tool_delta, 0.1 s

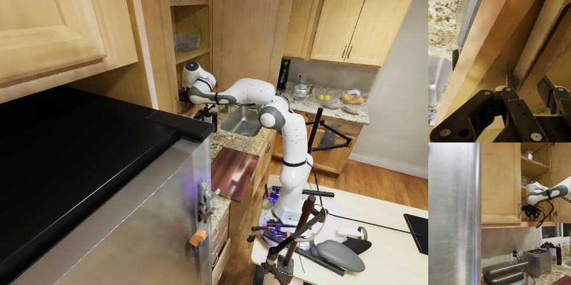R -167 557 1273, -17 81 57, -98 -22 2, 29. Camera 1083, 0 57 82, 100 0 0

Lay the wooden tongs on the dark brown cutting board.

R496500493500500499471
